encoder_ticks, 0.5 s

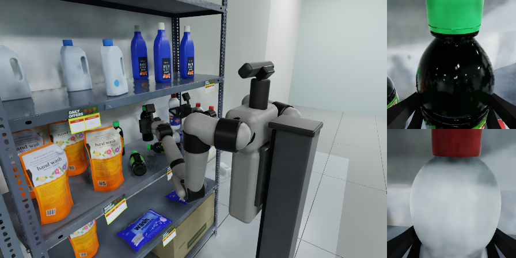R joints -2 18 8 -125 22 32 -6, 659 -231 206, 99 17 1, 17 -99 0, 62. L joints -1 -4 -21 -122 -3 40 -1, 644 -12 182, 93 -36 -8, -36 -93 0, 60. Torso joints 625. Base. Camera -266 680 552, 61 -72 -34, -76 -64 0
2023,2249,2142,628,2294,2411,1978,62,2037,2007,1804,661,2014,2498,2037,60,625,0,0,2048

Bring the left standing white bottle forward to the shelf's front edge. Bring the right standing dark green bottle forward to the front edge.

2114,2274,2181,500,2323,2442,1988,22,2117,2059,1752,519,1996,2544,2033,20,625,0,0,2048
